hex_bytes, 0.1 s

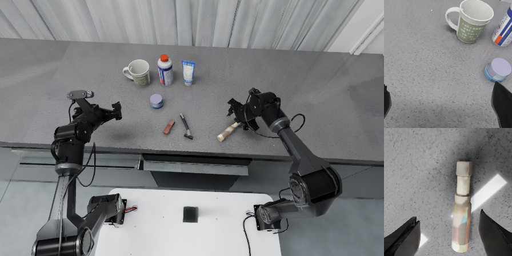R 190 706 430, -14 94 30, 67 31 -67, 55. L -294 613 414, -2 60 80, 99 -8 8, 95. Camera 795, 2 88 48, 100 -2 0

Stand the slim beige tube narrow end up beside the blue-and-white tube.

80080A8007F18008186F5800800800800800800099
